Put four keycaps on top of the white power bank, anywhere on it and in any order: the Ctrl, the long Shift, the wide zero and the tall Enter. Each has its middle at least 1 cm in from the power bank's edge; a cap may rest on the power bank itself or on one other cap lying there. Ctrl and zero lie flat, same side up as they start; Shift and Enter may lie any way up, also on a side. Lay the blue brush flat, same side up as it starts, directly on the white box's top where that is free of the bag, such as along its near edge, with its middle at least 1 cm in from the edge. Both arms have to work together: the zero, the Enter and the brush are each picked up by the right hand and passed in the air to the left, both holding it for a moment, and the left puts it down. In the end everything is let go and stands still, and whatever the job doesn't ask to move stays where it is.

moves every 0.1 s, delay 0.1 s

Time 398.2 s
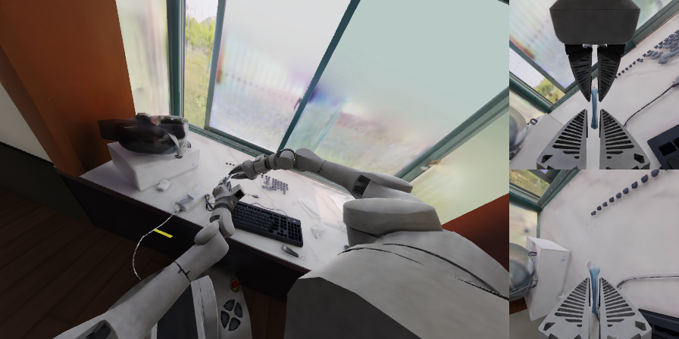C536 R507636402441575530574565484018e606554312 L504638392496527596575565485023e455599246 E471544

L500501500500500500492
L500501500500500500492
L500500500500500500494
L500500500500500500495
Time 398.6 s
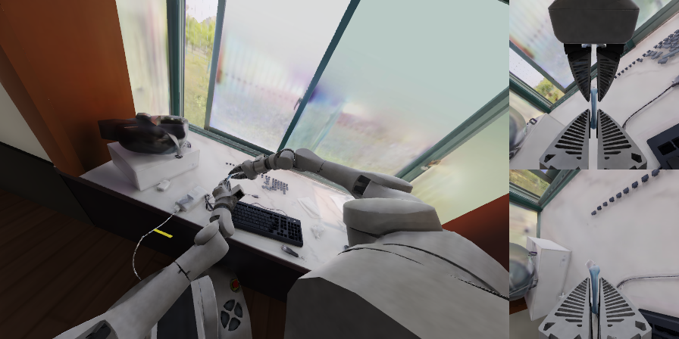C536 R507636402441575530574565484018e606554312 L504638392496527596575565484013e455600246 E471544

L500500500500500500495
L500500500500500500495
L500500500500500500506
hold
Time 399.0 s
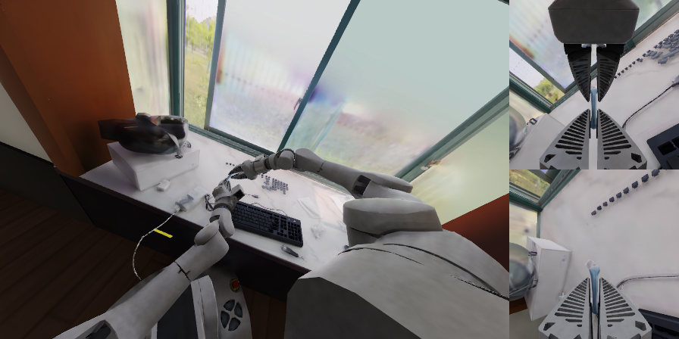C536 R507636402441575530574565484018e606554312 L504638392496527596575565484012e455600246 E471544

hold
hold
R501500500500500500518
R501500500500500500518
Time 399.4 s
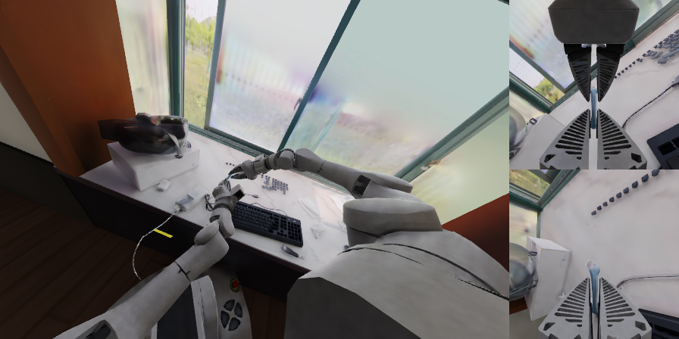C536 R507636402441575530574565484021e606554312 L504638392496527596575565484012e455600246 E471544

R500500500500500500511
hold
hold
hold
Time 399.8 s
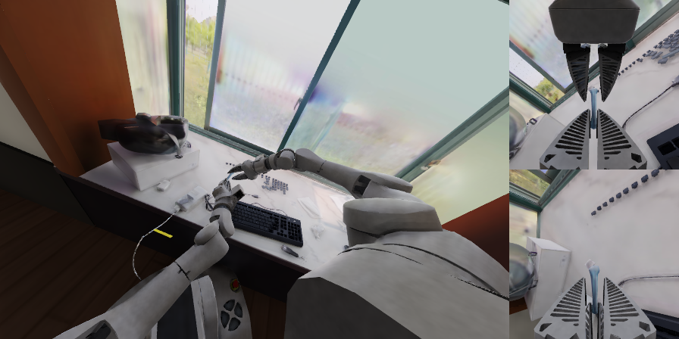C536 R507636402441575530574565484035e606554312 L504638392496527596575565484012e455600246 E471544

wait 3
R501499499
R502498498
R505494497
R506490496
R509487494 L499500497
R511485492 L498501494
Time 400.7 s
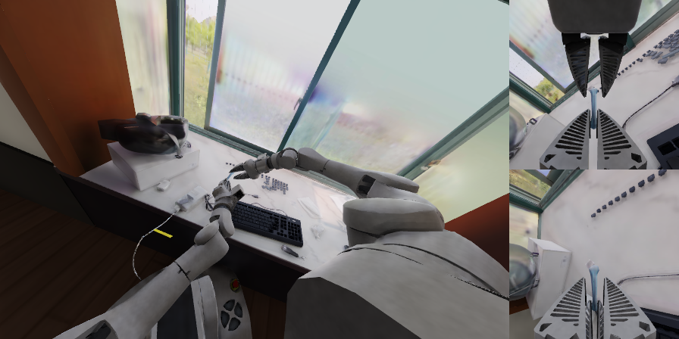C536 R509633402441575531574565484035e608551311 L504638392496527596575565485012e454600245 E471544

R514484492500497499500 L493501488500499499500
R516485492501495498500 L489501483
R523507488499489494511 L473498477498493494500
R526524485499484491511 L458495474497488490500
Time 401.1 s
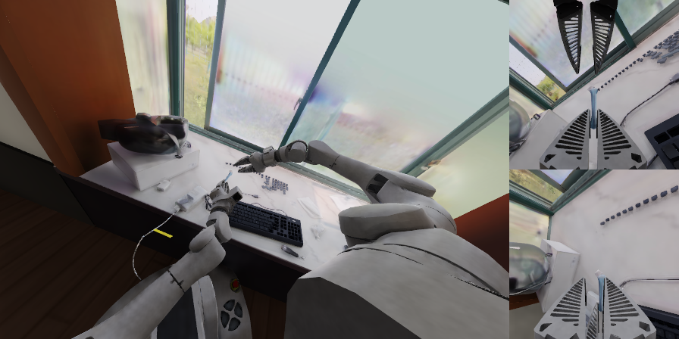C536 R514624402440574530576565490037e609550310 L500637387495527596577563487012e453602240 E471544

R519511499503479491506 L449490472497484486500
R515504507505476491500 L443488472497481483500
R511502508504475492500 L441486473497480481500
R509502507504475492500 L443485473497480481500
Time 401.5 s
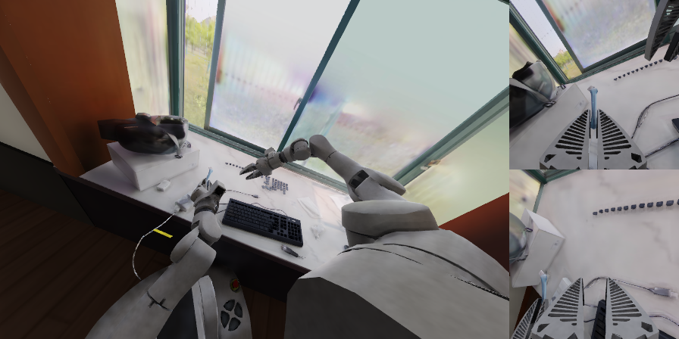C536 R525631402446582517584552517044e599556318 L477632376478533592589545505012e456605226 E471544

R510503506504475492500 L443484474496480481500
R514503507504474491500e475480526 L443484474496480481500
R519502510505470489500e478475524 L439482474497479480500
R522497515507467488500e479475522 L437481474497479480500e523494509
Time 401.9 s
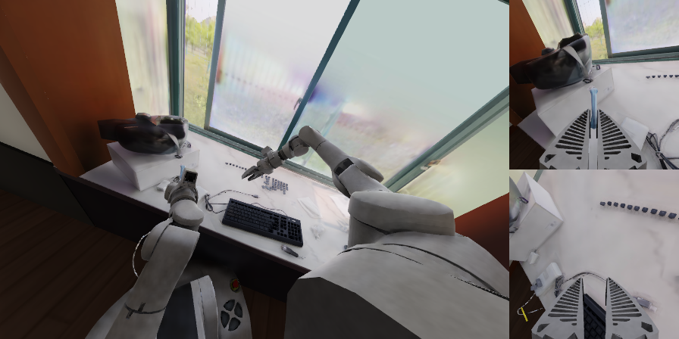C536 R529636402450586507581544539044e589555327 L454626367464543583593525528012e464605220 E471544

R524495518509465487500e480477519 L443484484498480483500e518493521
R524495517509464487500e481481516 L448485494499482487500
R520495516508466488500e483486513 L457489510500485492500
R512495517507472491500 L462493521501487495500
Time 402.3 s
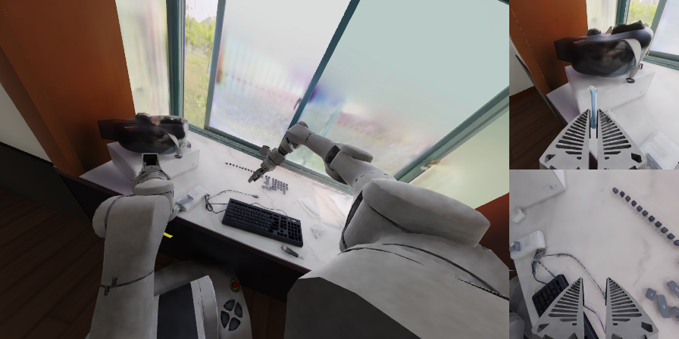C536 R540640406466594495561525575044e581549333 L427622358452556567583504556012e471602228 E471544

R512501514506476492500 L466497529502489498500
R514504511506477492500 L463497532501489500500
R516506510506476491500 L469500531501491500500e477493534
R517507510506475491500 L472499530501493501500
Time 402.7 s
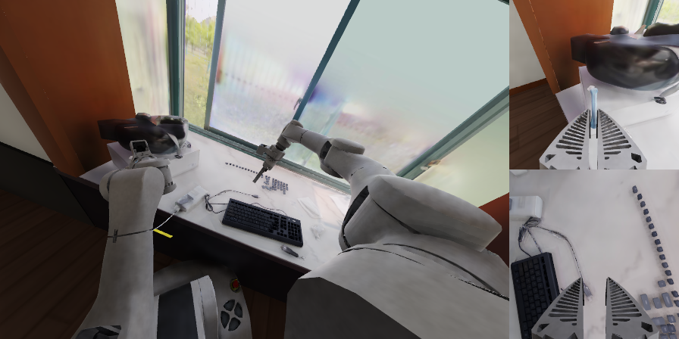C536 R547641411481598494533512594044e577547335 L412623368443558558572501569012e466600241 E471544

R517507510505475490500 L481503523501496501500
R518507509505475490500 L491503519
R517506509505475491500e506492499 L496503512e485499506
R518507510506475491500e509491498 L498501508e484500504
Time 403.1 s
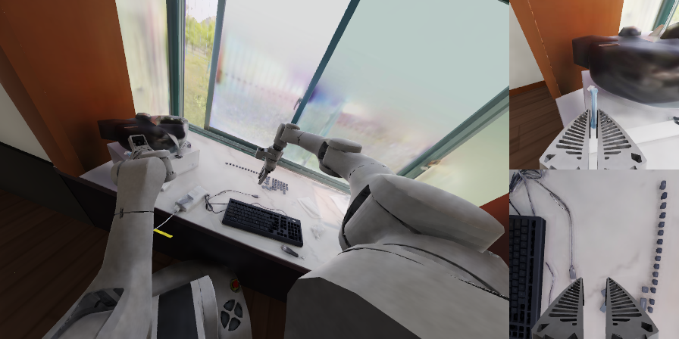C536 R554644415495600497503503600044e577547335 L404625375439557555568501573012e461597248 E471544

R514502515507476492500 L496498503
R516506512505478491500 L499498502
R515511509504484494495 L501498502
R512513507503489496495 L501498502
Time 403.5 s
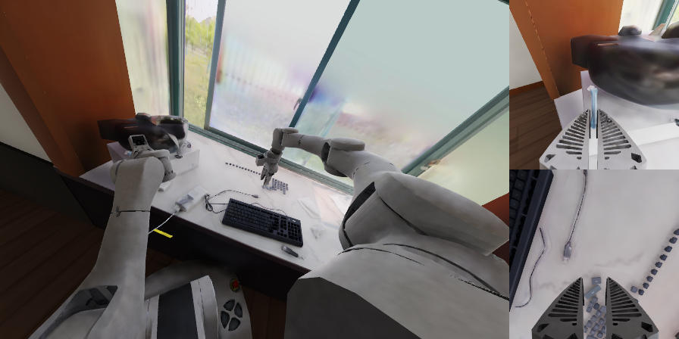C536 R562648419508599506467497594044e580545334 L404626376440557556568501573012e457598249 E471544

R512516504501494497495 L501498502
R511517504500497499500 L501498502e493500501
R508514503 L500499501e492501500
R504510501 L497499500
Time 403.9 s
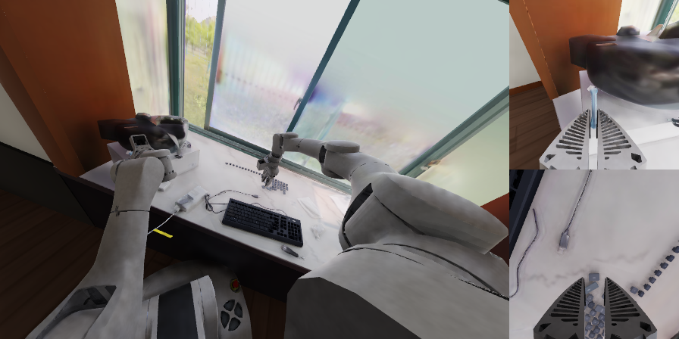C536 R566654421511599508460497591038e579547334 L404626377440557556568500573012e456598249 E471544

R500505501
R499502501e500496501
Re501495501
R497496505
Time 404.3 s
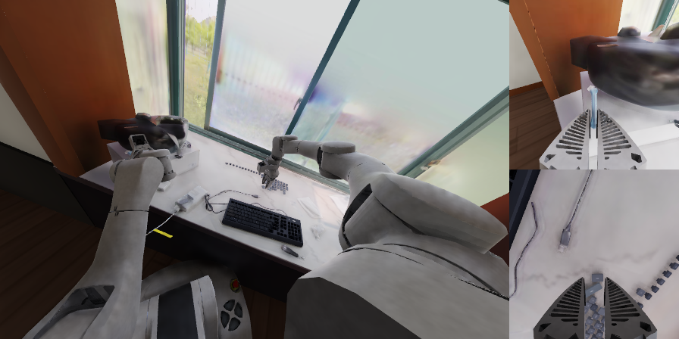C536 R567657421511599508459498591038e578548334 L404626377440557556568501573012e455598249 E471544

R497498503
R498499501
hold
hold
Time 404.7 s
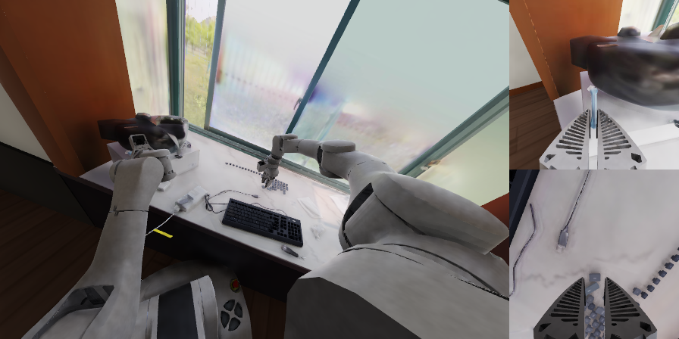C536 R567656421511599508459497591038e578548334 L404626377440557556568500573012e455598249 E471544

hold
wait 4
R501502501 L500502501
R501504501 L500504502
R501507500 L500507502
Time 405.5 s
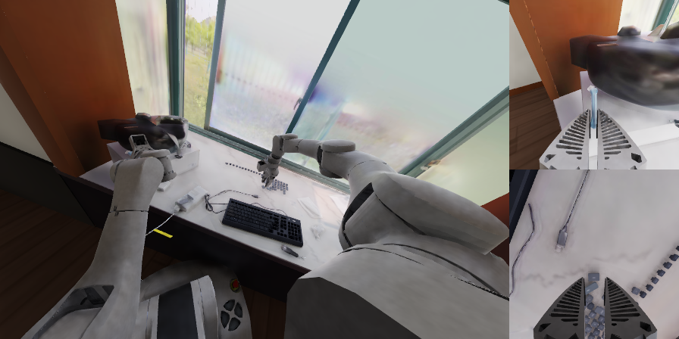C536 R567656422511599509459496591038e578547334 L404626377440557556568501573012e455598249 E471544

R500509499 L500510502
R500510499 L501511501
R499509499 L501510500
R498508498 L501508500
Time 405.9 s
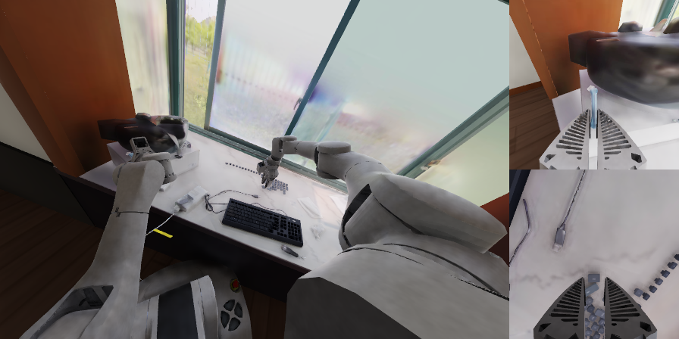C536 R567659422511599509460496591038e576549335 L403629378439557556568500573012e454598249 E471544

R498507498 L501505500
R499505499 L501503499500500500518
R499504499 L501502499500500500518
R499503499 L501500499500500500512e495501499
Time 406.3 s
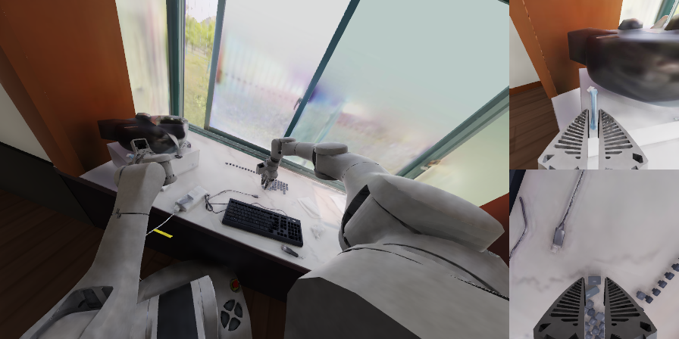C536 R567661422511599509459497591038e576551335 L404630378439557556568500573023e454598248 E471544

R499502499 L500497499e495500501
R498501500500500500495 L497491499
R498501500500500500495e501495501 L499488500
R499501500500500500492e501495501 L502483498
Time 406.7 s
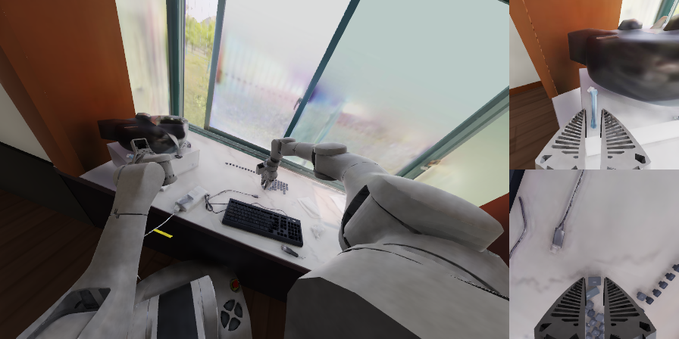C536 R567662422511599508460497591034e575551335 L404629377439557556568501573029e453598248 E471544

R499496503501499500492 L503479496
R499498501501499500492 L504481487500504500540
R503500500500500499492 L503484479500507500540
R502499501500500499492 L500494483499504500522
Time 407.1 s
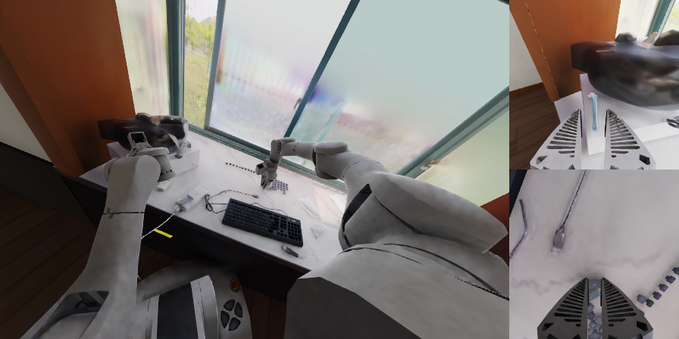C536 R567661422510599509459496591024e576550335 L405621374441556558571500571056e454599247 E471544

R500501499500500500492 L500498484499504500505
R499501498500500501495 L501497483500505500500
R500500500500500500506 L499498481500505500500
L499500485500504500500
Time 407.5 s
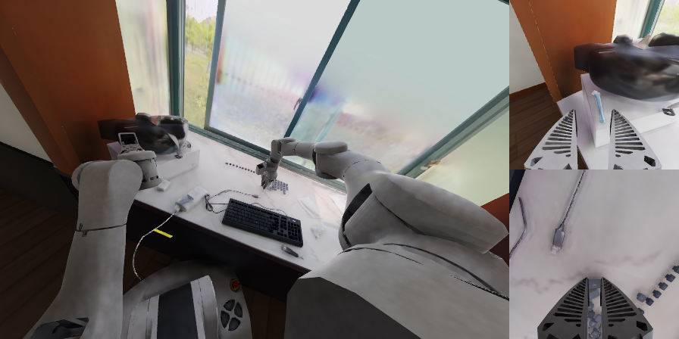C536 R567661422511599509459496591023e576549335 L405619368445556561575501567068e453601242 E471544

L499500489
L500500491499502500500e501502493
L501499492
L499499492500502500500
